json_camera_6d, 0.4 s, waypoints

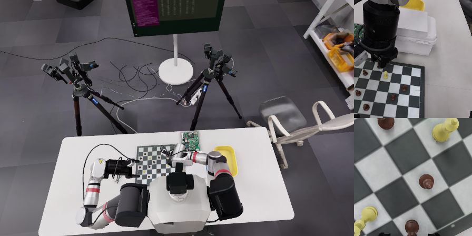R -33 332 1460, -18 39 90, 49 -76 42, 30. L -252 326 1197, 85 20 49, 16 78 -60, 86. Camera 1497, -1 -48 -88
{"right": {"position": [-0.033, 0.332, 1.460], "rotation": [-0.854, -0.517, 0.056, 0.489, -0.763, 0.422], "gripper": 0.030}, "left": {"position": [-0.252, 0.326, 1.197], "rotation": [0.504, -0.586, -0.635, 0.157, 0.785, -0.600], "gripper": 0.086}}

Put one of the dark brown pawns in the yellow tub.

{"right": {"position": [-0.034, 0.337, 1.469], "rotation": [-0.854, -0.517, 0.058, 0.491, -0.763, 0.420], "gripper": 0.000}, "left": {"position": [-0.252, 0.326, 1.197], "rotation": [0.504, -0.586, -0.635, 0.157, 0.785, -0.600], "gripper": 0.086}}
